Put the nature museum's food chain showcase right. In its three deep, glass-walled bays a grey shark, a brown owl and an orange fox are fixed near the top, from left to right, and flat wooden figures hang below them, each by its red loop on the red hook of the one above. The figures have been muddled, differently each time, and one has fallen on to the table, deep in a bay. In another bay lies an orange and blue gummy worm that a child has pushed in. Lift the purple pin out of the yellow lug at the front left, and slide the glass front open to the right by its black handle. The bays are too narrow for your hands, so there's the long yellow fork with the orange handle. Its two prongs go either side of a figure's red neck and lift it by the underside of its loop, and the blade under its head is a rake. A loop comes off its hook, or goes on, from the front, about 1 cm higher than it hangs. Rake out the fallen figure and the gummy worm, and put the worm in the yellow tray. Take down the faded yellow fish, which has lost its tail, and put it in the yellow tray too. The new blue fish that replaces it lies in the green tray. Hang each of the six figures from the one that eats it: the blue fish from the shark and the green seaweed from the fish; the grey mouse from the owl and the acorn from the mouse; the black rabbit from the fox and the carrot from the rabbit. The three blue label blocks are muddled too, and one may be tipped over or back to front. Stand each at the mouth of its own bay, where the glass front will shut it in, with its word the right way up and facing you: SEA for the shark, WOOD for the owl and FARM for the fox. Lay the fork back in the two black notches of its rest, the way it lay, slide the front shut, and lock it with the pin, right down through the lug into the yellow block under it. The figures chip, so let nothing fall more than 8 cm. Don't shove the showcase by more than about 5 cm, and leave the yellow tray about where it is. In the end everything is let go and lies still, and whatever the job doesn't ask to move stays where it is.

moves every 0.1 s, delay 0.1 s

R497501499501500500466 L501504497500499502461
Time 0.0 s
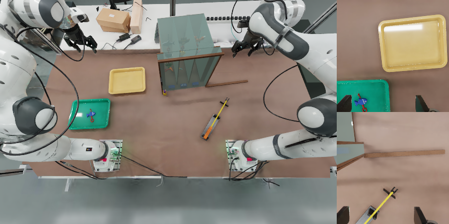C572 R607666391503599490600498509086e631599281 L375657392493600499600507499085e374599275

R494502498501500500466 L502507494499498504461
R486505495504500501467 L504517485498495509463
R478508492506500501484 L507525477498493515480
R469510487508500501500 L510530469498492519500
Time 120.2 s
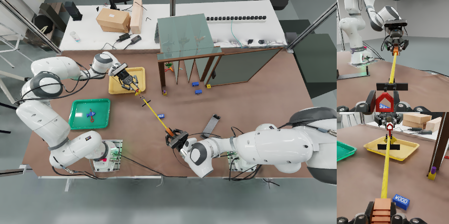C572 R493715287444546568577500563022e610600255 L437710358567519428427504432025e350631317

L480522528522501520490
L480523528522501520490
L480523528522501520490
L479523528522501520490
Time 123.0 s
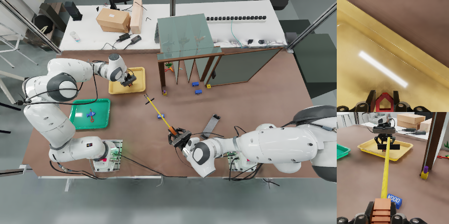C572 R501715290448546572581500559022e615598257 L405763399501600498422500438025e370622314

R546492510499512500490 L501502506
R548491511499513500490 L501502505
R551491512499513500490 L501502504
R539493508499510499490 L501503502
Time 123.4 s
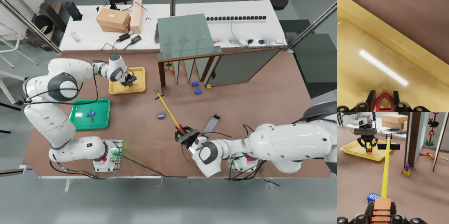C572 R512713293455546577586500551022e622597259 L405763400501600500422500438025e370623314

R540493508499510499490 L501502501
R542492509499511500490 L500502501
R547492511499513500490
R537493507499510500490
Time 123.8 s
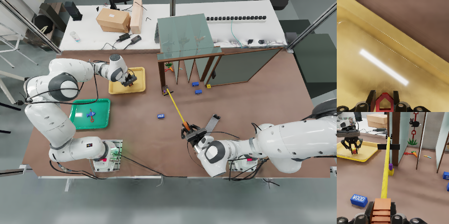C572 R523711297463546580591500542022e630596262 L406763401501600500422500438025e371623315

R539493507499510500490 L500500500500500500518
R542492509499511500490 L500499500500500500518
R548491511499513499490 L500499500500500500518
R538492508499510499490e530502503 L500499499500500500510
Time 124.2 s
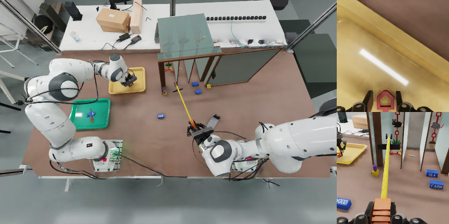C572 R534710300470546584594500533022e637596265 L406763401501600500422501438037e371623315

R539491508499510500490e534503503
R542490510499511500490
R547490513499513500490
R537492509499510500490
